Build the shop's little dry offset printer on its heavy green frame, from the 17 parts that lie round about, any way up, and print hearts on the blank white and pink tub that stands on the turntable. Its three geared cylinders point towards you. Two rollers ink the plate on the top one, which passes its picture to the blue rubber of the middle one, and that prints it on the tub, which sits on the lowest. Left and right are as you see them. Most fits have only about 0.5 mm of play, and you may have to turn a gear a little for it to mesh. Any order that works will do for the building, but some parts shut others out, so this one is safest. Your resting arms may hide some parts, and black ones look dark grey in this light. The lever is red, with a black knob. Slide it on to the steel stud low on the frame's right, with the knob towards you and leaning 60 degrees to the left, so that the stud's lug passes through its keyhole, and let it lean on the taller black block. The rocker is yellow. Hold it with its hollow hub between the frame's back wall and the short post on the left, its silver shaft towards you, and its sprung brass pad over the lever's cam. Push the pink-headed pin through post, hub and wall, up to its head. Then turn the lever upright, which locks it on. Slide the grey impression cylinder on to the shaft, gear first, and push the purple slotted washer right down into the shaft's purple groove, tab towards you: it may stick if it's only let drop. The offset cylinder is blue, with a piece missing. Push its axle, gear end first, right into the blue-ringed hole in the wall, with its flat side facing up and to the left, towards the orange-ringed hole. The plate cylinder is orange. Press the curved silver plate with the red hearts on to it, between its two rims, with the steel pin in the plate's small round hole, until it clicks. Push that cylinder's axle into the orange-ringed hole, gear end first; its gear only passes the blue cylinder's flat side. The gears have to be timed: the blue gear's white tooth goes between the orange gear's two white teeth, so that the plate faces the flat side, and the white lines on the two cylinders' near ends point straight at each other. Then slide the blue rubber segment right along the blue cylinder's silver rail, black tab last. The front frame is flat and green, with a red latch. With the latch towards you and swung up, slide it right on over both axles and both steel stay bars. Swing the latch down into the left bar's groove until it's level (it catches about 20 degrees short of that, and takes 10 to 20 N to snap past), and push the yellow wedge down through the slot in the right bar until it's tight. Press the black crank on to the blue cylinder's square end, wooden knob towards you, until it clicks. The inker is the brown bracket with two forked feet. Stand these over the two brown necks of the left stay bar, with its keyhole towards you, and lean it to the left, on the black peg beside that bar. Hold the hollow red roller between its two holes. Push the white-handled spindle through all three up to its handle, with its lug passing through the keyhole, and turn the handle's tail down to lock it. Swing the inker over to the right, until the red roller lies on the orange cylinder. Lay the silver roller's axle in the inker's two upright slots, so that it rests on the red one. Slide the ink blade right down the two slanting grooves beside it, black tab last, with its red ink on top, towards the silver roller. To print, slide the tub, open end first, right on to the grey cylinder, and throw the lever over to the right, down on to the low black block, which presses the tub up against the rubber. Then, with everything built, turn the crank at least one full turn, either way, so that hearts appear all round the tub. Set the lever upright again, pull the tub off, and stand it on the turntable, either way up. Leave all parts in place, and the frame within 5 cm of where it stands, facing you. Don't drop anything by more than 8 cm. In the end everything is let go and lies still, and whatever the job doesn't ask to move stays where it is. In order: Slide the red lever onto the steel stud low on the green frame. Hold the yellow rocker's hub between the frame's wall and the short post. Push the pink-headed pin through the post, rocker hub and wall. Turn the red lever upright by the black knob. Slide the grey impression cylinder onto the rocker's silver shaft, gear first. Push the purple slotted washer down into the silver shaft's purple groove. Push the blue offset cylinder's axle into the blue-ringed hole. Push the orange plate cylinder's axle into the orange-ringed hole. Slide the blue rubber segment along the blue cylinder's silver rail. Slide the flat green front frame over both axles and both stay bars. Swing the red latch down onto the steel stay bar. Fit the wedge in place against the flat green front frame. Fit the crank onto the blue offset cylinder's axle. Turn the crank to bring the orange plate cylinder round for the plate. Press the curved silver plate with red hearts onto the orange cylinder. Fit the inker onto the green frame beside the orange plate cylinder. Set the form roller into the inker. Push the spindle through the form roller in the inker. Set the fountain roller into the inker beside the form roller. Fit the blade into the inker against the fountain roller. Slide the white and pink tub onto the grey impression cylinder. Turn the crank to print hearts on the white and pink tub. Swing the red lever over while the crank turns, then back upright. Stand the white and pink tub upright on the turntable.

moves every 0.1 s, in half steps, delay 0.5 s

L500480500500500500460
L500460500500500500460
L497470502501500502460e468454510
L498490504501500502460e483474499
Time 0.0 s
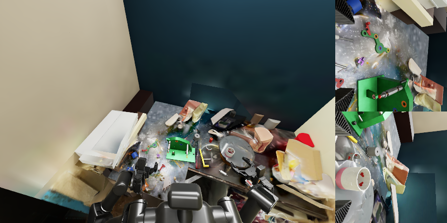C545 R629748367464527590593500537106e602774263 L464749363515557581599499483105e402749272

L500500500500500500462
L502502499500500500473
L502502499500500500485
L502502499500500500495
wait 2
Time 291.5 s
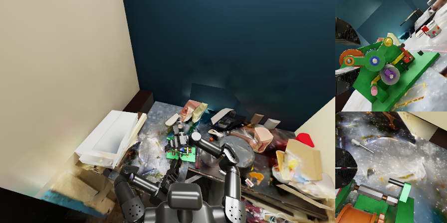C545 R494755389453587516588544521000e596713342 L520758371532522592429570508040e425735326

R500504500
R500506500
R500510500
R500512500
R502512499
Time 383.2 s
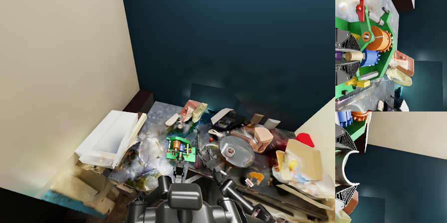C545 R568750392455469584589481541059e636749270 L525758376515526595599500484016e447776287

R474478492517474478490
R474480492516474476490
R474478495516474476490
R475480497516476476490
R477480497516478476490
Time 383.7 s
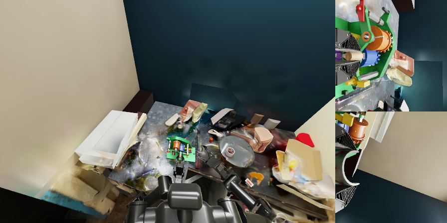C545 R560744388429469564570458558059e637746277 L525758376515526595599500484016e447776287

R485486498510486485490
R483486499511486484490
R475490494513480476490
R485484502510486485490
R485486502510486485490
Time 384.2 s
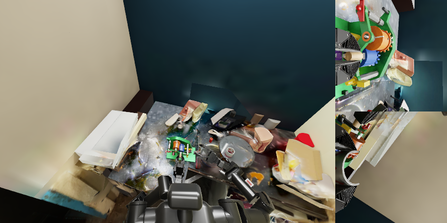C545 R553741386411480541544437565059e637744286 L525758376515526595599500484016e447776287

R475492497512482477490
R484486500510488485490
R484486500510488482490
R477496497512482474490
R473484502516480472490
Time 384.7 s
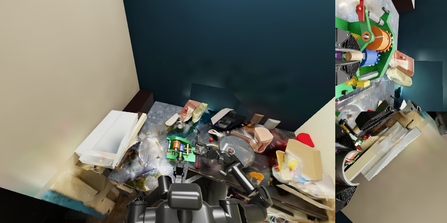C545 R549739385404493527523426564059e636742293 L525758376515526595599500484016e447776287

R472484503515482470490
R472486503517484469490
R473486502517484469490
R473488502514484468490
R473488505515484467490
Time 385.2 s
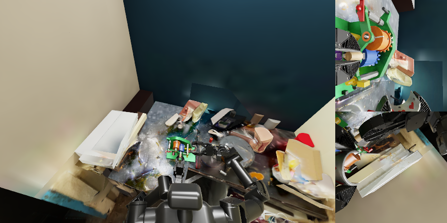C545 R544738384401512512497418557059e634739302 L525758376515526595599500484016e447776287

R473490505515486467490
R473490505515486467490
R473492505514488466490
R471492506514488466490
R473494505514488466490
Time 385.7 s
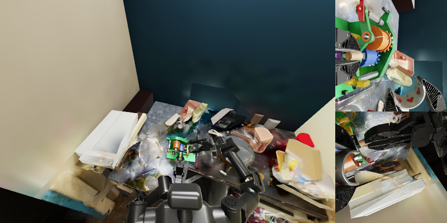C545 R538737384409541501464417543059e629734314 L525758376515526595599500484016e447776287

R472494507514490466490
R473496509514492466490
R472496507513492464490
R472498507513494464490e468446536
R473500509513494464490e468440533
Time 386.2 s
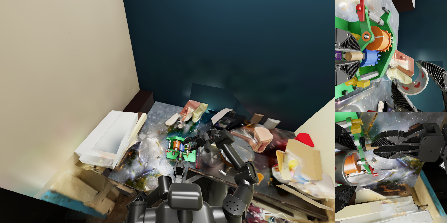C545 R532737386426567499435429529059e622726325 L525758376515526595599500484016e447776287

R477504512515496463490
R475504513515496463490
R474506511514498461490
R475506513512500462490e453432523
R476508514513500467490e457426518
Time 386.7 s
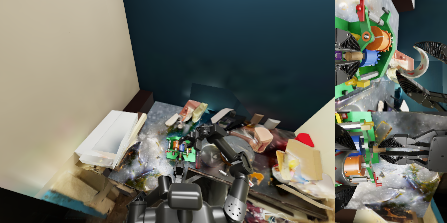C545 R527737389452587505414452518059e612716335 L525758376515526595599500484016e447776287

R486510520514502466490
R488508512509500476490
R487510510507500480490e466458506
R493512516507502480490e467452503
R493512516508502479490
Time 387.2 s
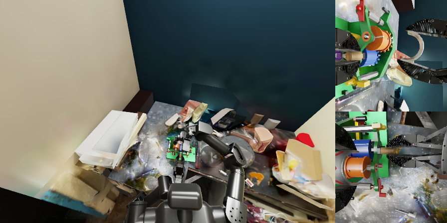C545 R521739393482597516403480513059e601703341 L525758376515526595599500484016e447776287

R492512514506502483490
R494508506504502491490
R498510504501502495490e492464495
R499514503e494458494
R507510508505500492490
